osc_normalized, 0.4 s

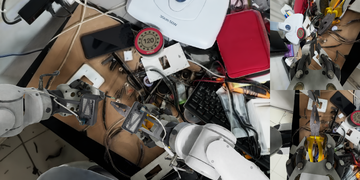R 310 6 125, 6 67 -74, 100 -9 0, 57. L 325 133 141, 52 -63 -58, -84 -25 -48, 4. Camera 224 -13 1126, 15 7 -99, 40 -92 0

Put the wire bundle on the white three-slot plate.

[-0.392, 0.357, -0.121, -0.301, 0.033, -0.057, 0.74, 0.129, 0.293, -0.252, 0.166, 0.424, 0.263, 1.00]
